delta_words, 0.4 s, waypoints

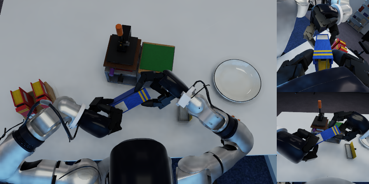R 7 598 215, -89 31 -34, -46 -50 73, 31, tips -13 65 129, -14 105 127, -49 43 59. L -66 637 194, 53 44 72, 54 48 -69, 31, tips 8 62 127, 9 102 134, 46 40 57. Camera 849, 0 93 36, 100 0 0

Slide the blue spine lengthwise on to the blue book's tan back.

R left 8 up 1 near 3 tipleft 1 close 31i500500500 L right 0 tipaway 0 close 31t500501500i500501500
